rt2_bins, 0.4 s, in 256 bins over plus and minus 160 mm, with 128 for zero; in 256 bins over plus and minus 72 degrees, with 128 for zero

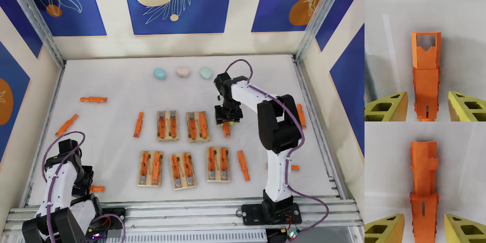R 366 -186 21, 0 0 -100, 6 -100 0, 36. L 111 356 21, 2 9 -100, 100 -5 2, 35. Camera -178 -4 954, 51 0 -86, -3 -100 -2

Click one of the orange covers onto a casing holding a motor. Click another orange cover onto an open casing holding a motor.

0 128 128 128 128 128 128 229 128 128 128 128 128 128 231
